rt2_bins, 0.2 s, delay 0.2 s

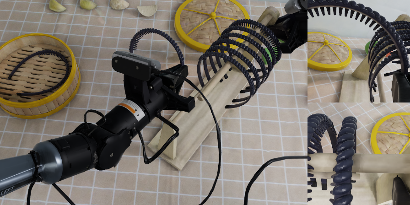R 544 -187 194, 42 67 -62, 86 -52 2, 11. L 386 -5 224, 83 -53 -19, -45 -83 34, 2. Camera 6 0 753, 50 6 -86, 12 -99 0

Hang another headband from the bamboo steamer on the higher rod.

0 128 128 128 128 128 128 239 110 127 134 133 109 125 255
